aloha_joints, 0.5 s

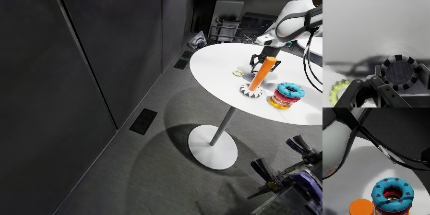R joints -45 62 28 -75 -32 127 -115, 659 -306 25, -3 -1 -100, -95 -30 3, 60. Camera 282 521 452, 62 -29 -73, -42 -91 0
[-0.780, 1.075, 0.484, -1.312, -0.567, 2.215, -2.009, 0.68]

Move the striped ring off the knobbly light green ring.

[-0.791, 1.092, 0.480, -1.335, -0.574, 2.281, -2.018, 0.23]
